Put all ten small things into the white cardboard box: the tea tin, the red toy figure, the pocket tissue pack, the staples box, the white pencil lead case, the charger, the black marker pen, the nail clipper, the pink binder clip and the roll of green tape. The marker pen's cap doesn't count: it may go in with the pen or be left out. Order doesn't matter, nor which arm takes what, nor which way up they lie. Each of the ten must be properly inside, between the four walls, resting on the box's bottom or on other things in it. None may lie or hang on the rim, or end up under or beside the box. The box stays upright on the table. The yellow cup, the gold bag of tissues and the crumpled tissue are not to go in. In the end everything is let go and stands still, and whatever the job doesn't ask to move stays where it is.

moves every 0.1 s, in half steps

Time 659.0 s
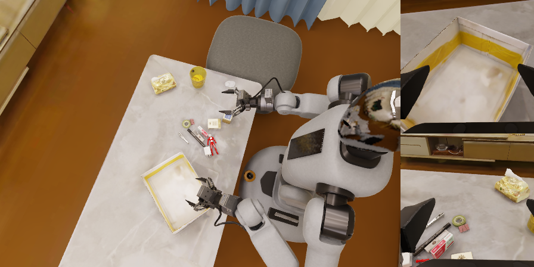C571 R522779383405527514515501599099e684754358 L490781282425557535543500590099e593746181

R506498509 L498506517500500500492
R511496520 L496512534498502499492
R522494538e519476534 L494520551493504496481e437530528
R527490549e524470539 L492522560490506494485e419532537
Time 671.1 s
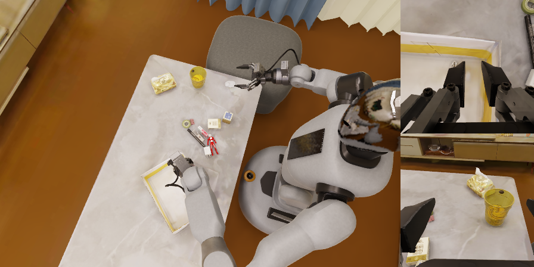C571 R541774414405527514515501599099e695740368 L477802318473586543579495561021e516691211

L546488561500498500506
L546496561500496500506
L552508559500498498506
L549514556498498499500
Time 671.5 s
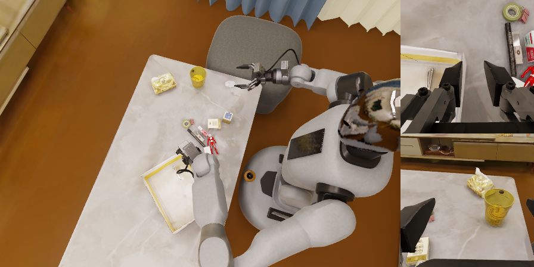C571 R541774414405527514515501599099e695740368 L485801328471586542578495563027e512693219

L547520556496498499500
L547522556495498497500
L542526553495496497505e488542557
L536528551494496500505e490546558
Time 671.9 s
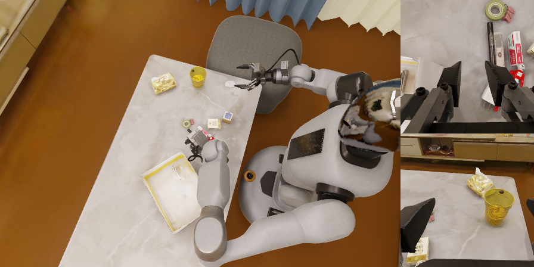C571 R541774414405527514515501599099e695740368 L495806341471588538576497565031e508699233

L539532548491496498500
L537532550491496498500
L533534549491496498500
L531538548489494499500
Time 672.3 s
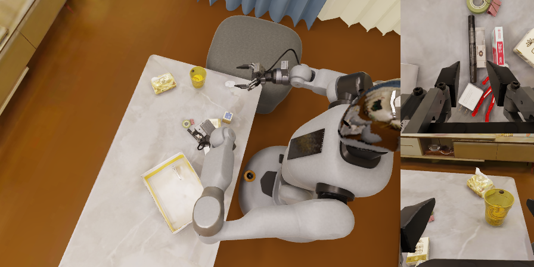C571 R541774414405527514515501599099e695740368 L503813351471591531574501567033e507706248

L515522527494496500500e506538540
L512520524494498500500e508540531
L510526524492496500500
L521526534493498498500
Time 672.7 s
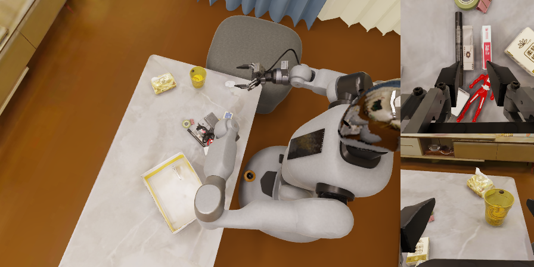C571 R541774414405527514515501599099e695740368 L506817356471592526573504568033e509713256

L506516517
L498514509496498499500e508528515
L502518510e510532514
L508518515498498499500
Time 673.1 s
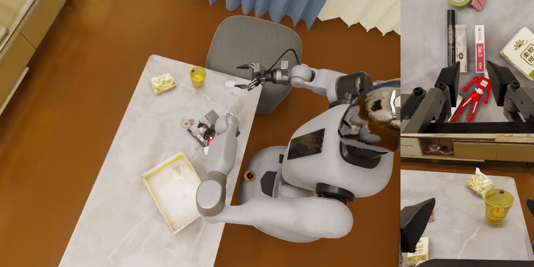C571 R541774414405527514515501599099e695740368 L508821359472593523573505569033e510718261

L502514510
L501512510496498501500
L502512508
L504514509e509524510
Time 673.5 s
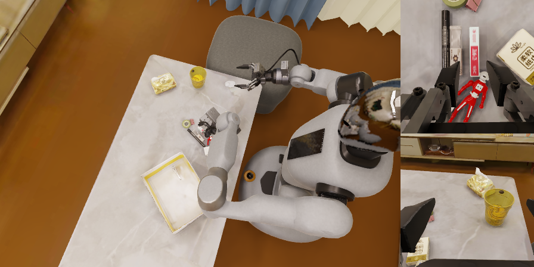C571 R541774414405527514515501599099e695740368 L509823361471593521572507569033e511719265

L501514506498500499500e510526506
L503508503
hold
hold
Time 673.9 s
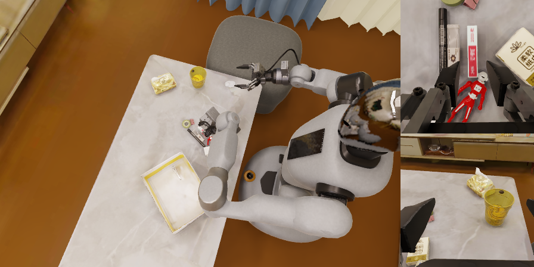C571 R541774414405527514515501599099e695740368 L509824362472594520572507569033e512722265

hold
L495516503
L489530507
L494524501
L494520500
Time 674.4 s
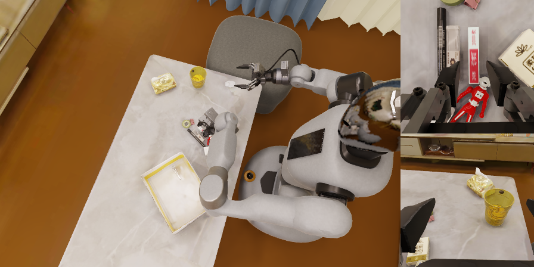C571 R541774414405527514515501599099e695740368 L508828363471594520572507569033e513724266

L493520506
L495524503e509524504
L494520501e509522502
L496516501
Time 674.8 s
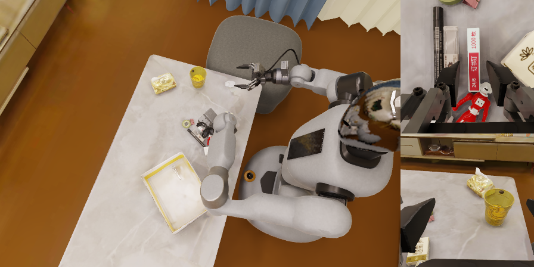C571 R541774414405527514515501599099e695740368 L506832363471594520572507569033e515727267

L495514503
L497514505
L499516502
L498510500
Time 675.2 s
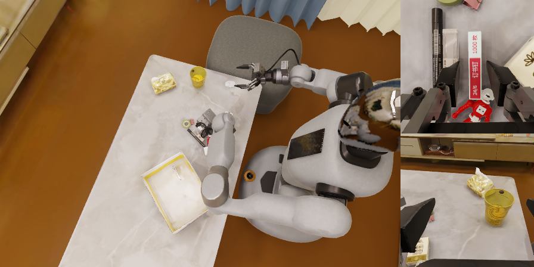C571 R541774414405527514515501599099e695740368 L505834364471594520572507569033e515728268

L500506500500500500467
L500502500500500500467
L502502500500500500479
L501502498500500500488
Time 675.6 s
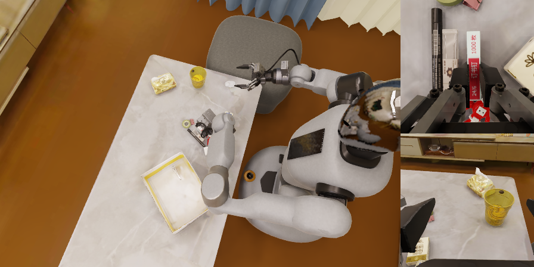C571 R541774414405527514515501599099e695740368 L505835364471594520572507569013e515729268

L501502498498500500488
L501502498498500500488
hold
hold
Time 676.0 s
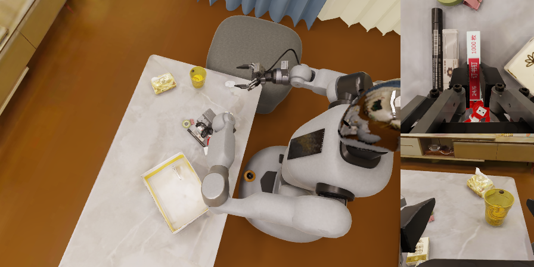C571 R541774414405527514515501599099e695740368 L505835364471594520572508569013e515728268

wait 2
L501484498
L501466498
L496428493502496501490
L489396488505492503490
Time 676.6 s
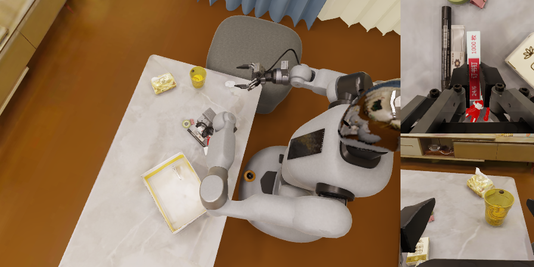C571 R541774414405527514515501599099e695740368 L505827361471594518570508571013e513725265

L481386476505492505490
L480388464505494505490e479460441
L477408456503496505490e482462438
L477424458503496503490
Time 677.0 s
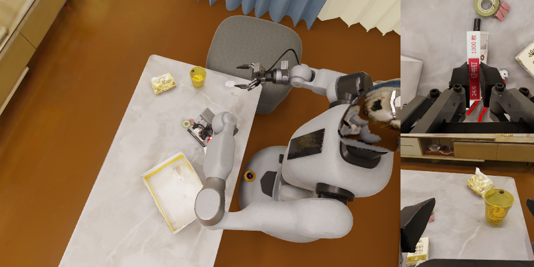C571 R541774414405527514515501599099e695740368 L501810353468593517566509575013e510718255

L477440456503496503490
L472448455503496503490
L474456453502496501490e494452450
L472458454503496503490e494448450
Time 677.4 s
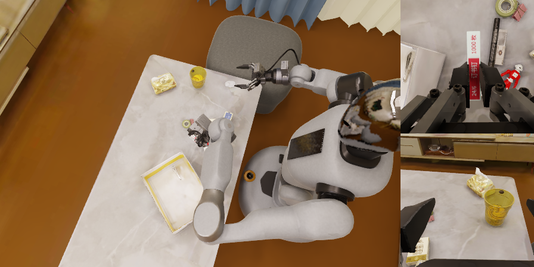C571 R541774414405527514515501599099e695740368 L497801343467593517563508577013e508710244

L466466449503496505490
L470474446503496503490
L467480444502496501490
L466482447502496501490
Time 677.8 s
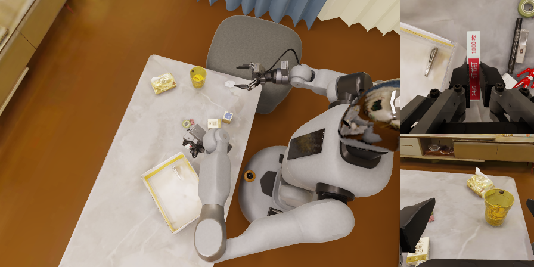C571 R541774414405527514515501599099e695740368 L489797329465592517560508580013e509705231

L465490445501496504490e510474448
L465494445501496504490e512474451
L465498445501496504490
L463502445503494503490
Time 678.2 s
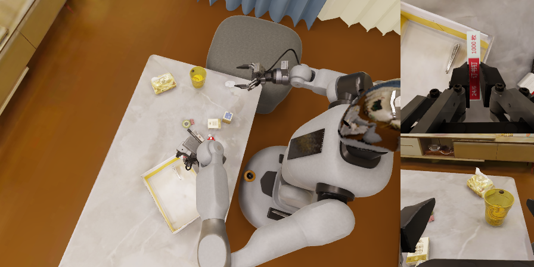C571 R541774414405527514515501599099e695740368 L482797317464592516557509582013e512701220

L468510446
L467514444500496502490
L470520446500494500490e514490466
L466522447500494502490e515488469
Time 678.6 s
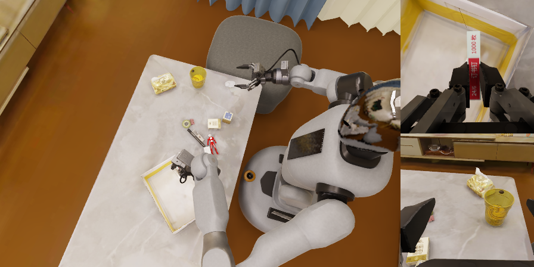C571 R541774414405527514515501599099e695740368 L477802306464592515554508584013e516701212

L460522446501494504490
L460526448500494502490
L463532452500494502490
L467536451500494502490
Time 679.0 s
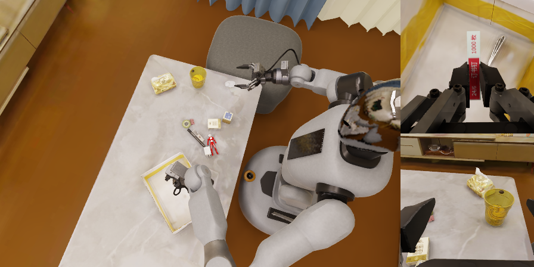C571 R541774414405527514515501599099e695740368 L471809295462592514551508586013e519701207

L467538453502494501490
L466540455500494502490
L466544457500492502490e501504498
L467546461500494502490e500506502
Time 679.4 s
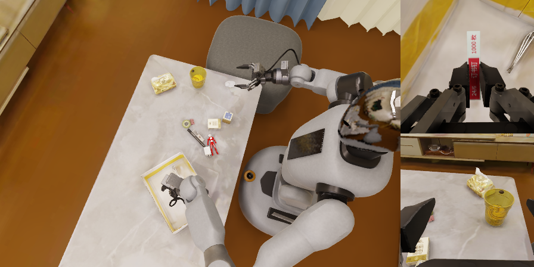C571 R541774414405527514515501599099e695740368 L466817287462592513548507588013e520703204

L466544465500496502490
L471538476500494502490
L479534481
L486514495
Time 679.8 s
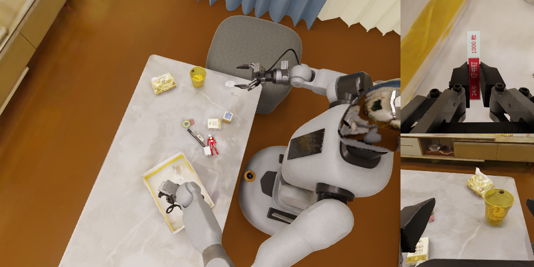C571 R541774414405527514515501599099e695740368 L462826281462592512545507589013e520706205

L487512499
L486514503
L487516499
L487512499500498502490
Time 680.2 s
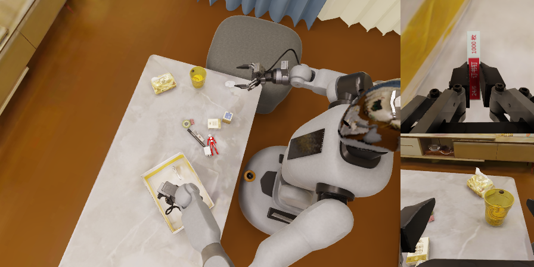C571 R541774414405527514515501599099e695740368 L460830280462592511545507589013e520708206

L490510501
L492510502
L490508502
L490506502
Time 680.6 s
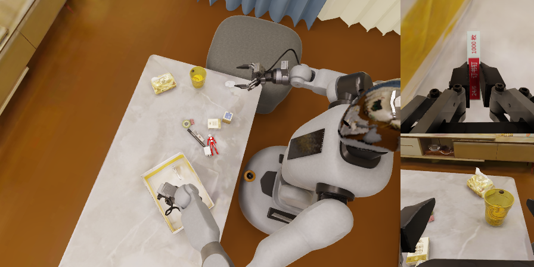C571 R541774414405527514515501599099e695740368 L460833280462592511544507589013e519709207

L491502504500500502514
L493500504500500502513
L495496505500500502511
L495496505
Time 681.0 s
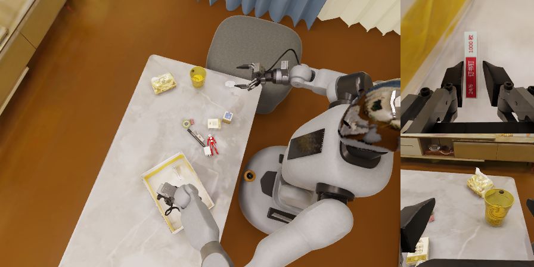C571 R541774414405527514515501599099e695740368 L459833279462592511544508590025e519709208

L495496505
L495496505
L497496503
L497496503
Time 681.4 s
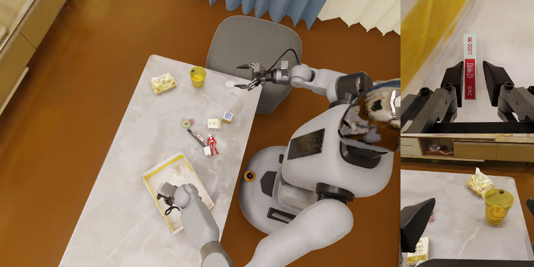C571 R541774414405527514515501599099e695740368 L459833280461591511544508590025e519710208

hold
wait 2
L504482501
L506466500
L518436514503504503500
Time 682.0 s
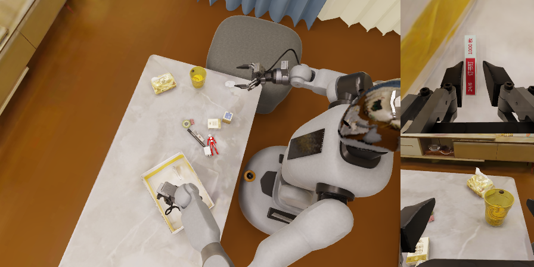C571 R541774414405527514515501599099e695740368 L459830280461591511544508590025e520708207

L529414524504508507500
L539414542503510505500
L544426551501510504500
L541442556500510502500
